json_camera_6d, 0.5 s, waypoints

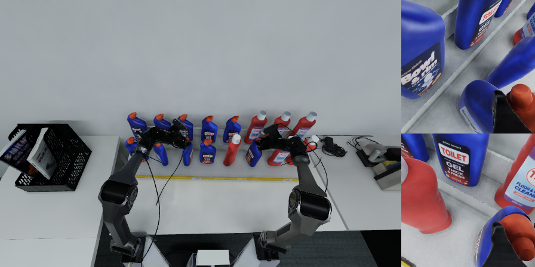R 315 41 897, -34 -5 94, 88 -38 29, 30. L -72 41 879, 57 13 81, 65 53 -55, 31. Camera 947, 3 -62 -79
{"right": {"position": [0.315, 0.041, 0.897], "rotation": [-0.348, -0.922, -0.169, 0.875, -0.384, 0.294], "gripper": 0.030}, "left": {"position": [-0.072, 0.041, 0.879], "rotation": [0.502, -0.836, -0.220, 0.647, 0.533, -0.546], "gripper": 0.031}}

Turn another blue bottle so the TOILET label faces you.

{"right": {"position": [0.309, 0.051, 0.912], "rotation": [-0.300, -0.944, -0.138, 0.886, -0.329, 0.328], "gripper": 0.066}, "left": {"position": [-0.071, 0.056, 0.895], "rotation": [0.472, -0.865, -0.171, 0.658, 0.474, -0.584], "gripper": 0.066}}
